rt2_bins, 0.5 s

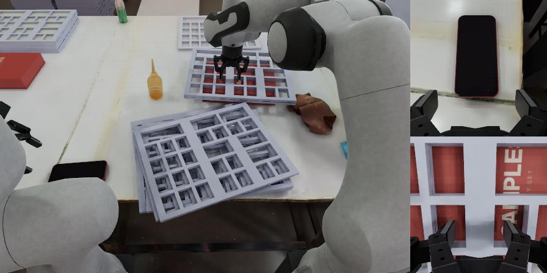R 723 -99 75, 1 -1 -100, -9 -100 1, 54. L 304 500 106, 5 -50 -87, -100 -9 0, 85. Camera -161 28 714, 66 -2 -75, -2 -100 1

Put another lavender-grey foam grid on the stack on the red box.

0 82 138 154 128 129 138 93 128 128 128 128 128 128 0
